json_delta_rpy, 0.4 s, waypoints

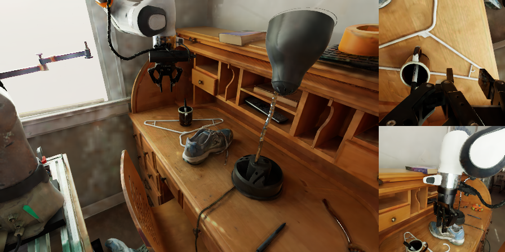R 527 192 228, 2 6 -100, -92 40 0, 34. Camera 152 -532 547, 48 70 -53, 83 -56 0

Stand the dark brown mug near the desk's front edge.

{"arm": {"position": {"x": 78.4, "y": 30.2, "z": -111.4}, "rotation": {"roll": -3.4, "pitch": 1.2, "yaw": 24.2}}}
